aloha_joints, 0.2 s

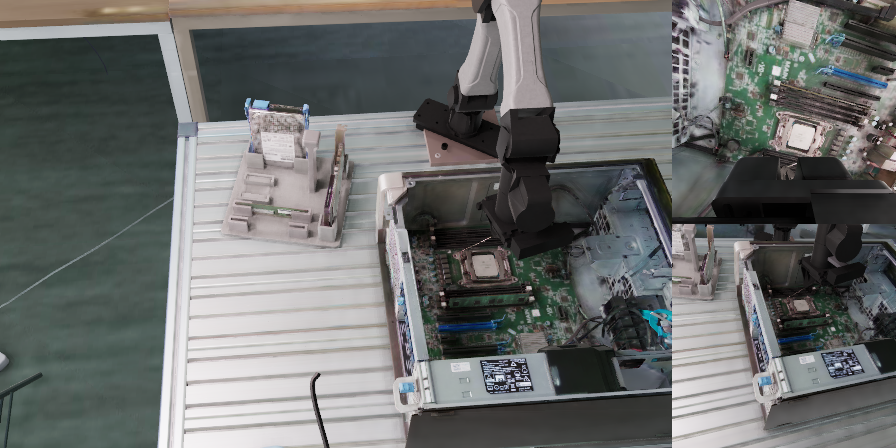R joints 34 100 69 -53 -3 -15, 243 161 76, 7 10 -99, 76 -65 -1, 0. Camera 1035 308 1119, -51 -30 -80, -50 86 0
[0.598, 1.737, 1.210, -0.929, -0.044, -0.262, 0.00]

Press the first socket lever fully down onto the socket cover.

[0.603, 1.789, 1.213, -0.910, -0.046, -0.266, 0.00]
